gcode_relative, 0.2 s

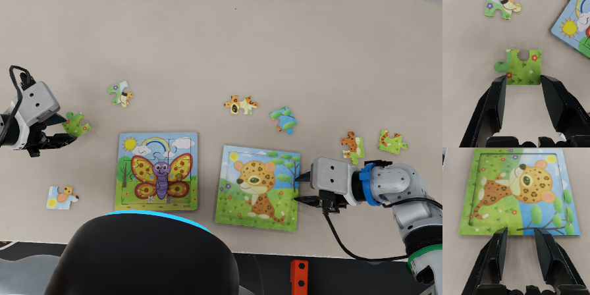R 220 -165 15, -1 74 -67, 100 2 0, 31. L 262 266 47, 38 -42 -82, -73 -69 1, 38. Camera 64 -44 672, 31 4 -95, 14 -99 0

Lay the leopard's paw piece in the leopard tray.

T1 G91 G1 X0.5 Y-0.7 Z-0.8 A0.2 B-0.3 C0.1 S29.9
T2 G91 G1 X-7.1 Y-23.2 Z0.2 A0.2 B-0.3 C-2.8 S34.7
